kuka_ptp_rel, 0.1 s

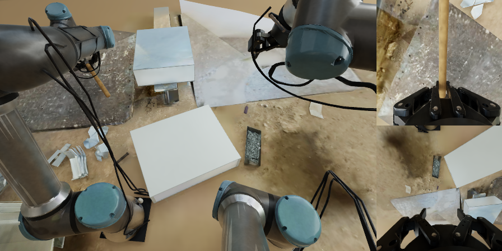R joints 75 -126 111 -104 -84 -12, 373 -191 433, 49 -2 -87, 2 100 -1, 87. L joints 103 -65 91 -129 -85 -27, 641 567 157, 21 15 -97, -65 76 -3, 22. Camera -111 -8 766, 58 7 -81, 8 -100 -3

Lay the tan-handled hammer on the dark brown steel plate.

L: PTP_REL {A1 0.09, A2 0.31, A3 0.50, A4 -0.80, A5 0.05, A6 -0.34}
L: GRIP(0.3)
